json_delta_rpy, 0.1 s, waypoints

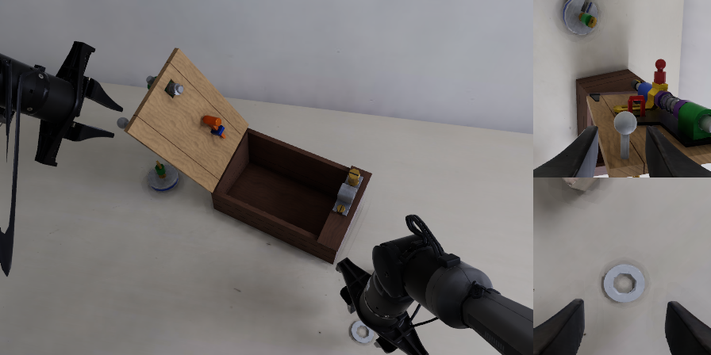R 234 -179 57, 1 0 -100, -71 -70 -1, 53. L 380 249 270, 48 -36 -80, 82 -15 56, 33. Camera 9 -63 697, 59 12 -80, 20 -98 0

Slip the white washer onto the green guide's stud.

{"right": {"position": {"x": 0.1, "y": 1.5, "z": -5.6}, "rotation": {"roll": -0.2, "pitch": -0.1, "yaw": 0.9}, "grip": 0.54}, "left": {"position": {"x": -0.2, "y": -0.1, "z": -0.1}, "rotation": {"roll": -0.1, "pitch": -0.2, "yaw": 0.1}, "grip": 0.34}}
